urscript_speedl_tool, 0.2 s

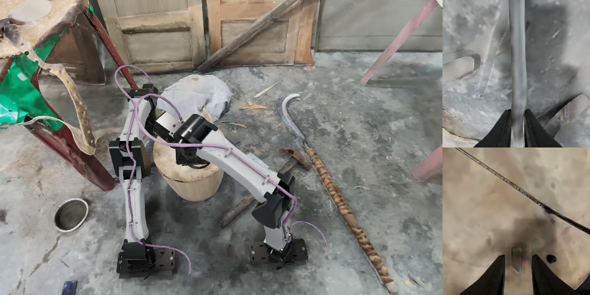R -95 683 381, -4 94 34, 100 1 9, 23. L -318 873 599, -17 98 2, 90 17 -40, 11. Camera 968, -2 85 52, 100 2 0

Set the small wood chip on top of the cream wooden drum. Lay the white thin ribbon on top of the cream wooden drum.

speedl(in_tool([-0.006, 0.071, -0.023, 0.03, -0.02, -0.02]), a=5) # right
rq_move(188) # right
speedl(in_tool([-0.001, 0.012, -0.095, 0.04, 0.14, -0.09]), a=5) # left
rq_move(255) # left
